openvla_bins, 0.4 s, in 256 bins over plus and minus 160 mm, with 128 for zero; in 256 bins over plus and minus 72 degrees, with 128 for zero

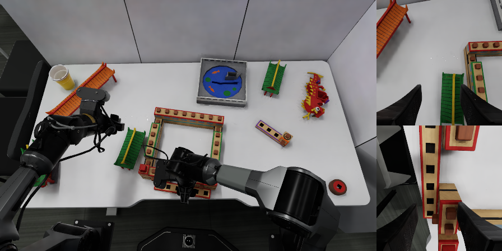R 2 180 768, 9 42 90, 11 -91 41, 51. L -237 -16 729, 11 -11 99, 98 17 -10, 51. Camera 852, -2 -42 -91

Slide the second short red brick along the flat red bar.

128 132 135 128 128 128 130 128 128 128 128 128 128 132
